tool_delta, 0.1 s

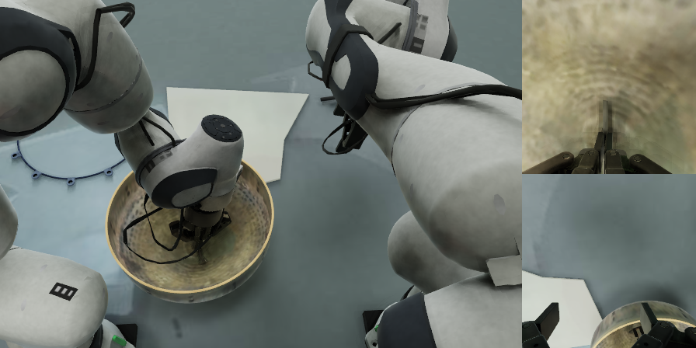R 155 657 555, -18 98 1, -4 0 -100, 86. L -130 903 448, -20 98 -9, 91 22 35, 5. Camera 923, 1 82 57, 100 -1 0

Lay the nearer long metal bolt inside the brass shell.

R500500500500500500501 L504502495499502500495
